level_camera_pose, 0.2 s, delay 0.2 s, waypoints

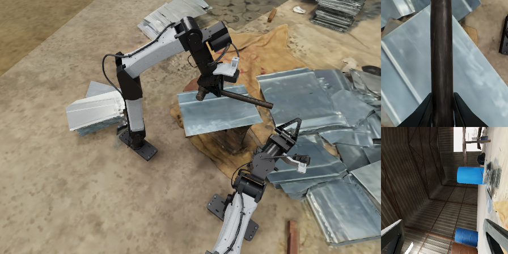R 325 542 371, 69 -33 64, 22 94 25, 85. L 106 552 537, 46 87 -20, -40 0 -92, 21. Camera 886, 0 82 57, 100 0 0
R581635343569467564522594525085 L526638384546587480460500408021

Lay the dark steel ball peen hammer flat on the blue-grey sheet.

R581636343569468565521595524085 L527636384549585481461502408000
